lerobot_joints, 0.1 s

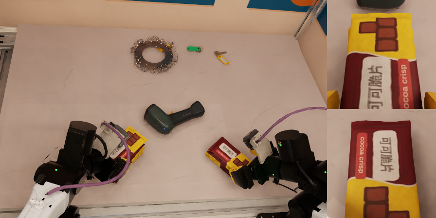R joints 29 29 11 -28 -6 -8, 172 -189 61, 54 43 -72, 63 -78 1, 92. L joints -20 34 14 -22 20 16, 189 176 92, 54 -56 -63, -71 -70 1, 66. Camera -239 205 887, 58 -18 -80, -10 -98 14
{"right_j1.pos": 29.4, "right_j2.pos": 29.2, "right_j3.pos": 11.3, "right_j4.pos": -28.2, "right_j5.pos": -6.1, "right_j6.pos": -7.6, "right_grip.pos": 99, "left_j1.pos": -20.3, "left_j2.pos": 33.9, "left_j3.pos": 14.3, "left_j4.pos": -22.4, "left_j5.pos": 19.7, "left_j6.pos": 16.1, "left_grip.pos": 70}

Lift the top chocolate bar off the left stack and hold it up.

{"right_j1.pos": 27.9, "right_j2.pos": 40.7, "right_j3.pos": 19.2, "right_j4.pos": -25.0, "right_j5.pos": -9.7, "right_j6.pos": -13.6, "right_grip.pos": 100, "left_j1.pos": -15.8, "left_j2.pos": 39.0, "left_j3.pos": 20.5, "left_j4.pos": -24.4, "left_j5.pos": 25.8, "left_j6.pos": 15.3, "left_grip.pos": 26}
